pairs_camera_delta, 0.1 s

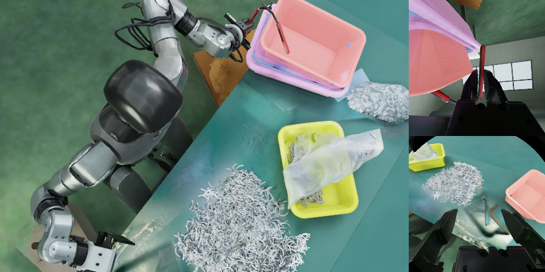R -186 298 931, 77 34 53, -23 94 -27, 82. L 134 -335 1164, 55 -55 63, -73 -68 4, 9. Camera 1169, 0 -29 -96

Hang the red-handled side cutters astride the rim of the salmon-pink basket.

R: position x=+0 y=+0 z=+0 | L: position x=+1 y=+0 z=+4 rotation rx=+1.2 ry=+0.1 rz=+0.3 grip=-9
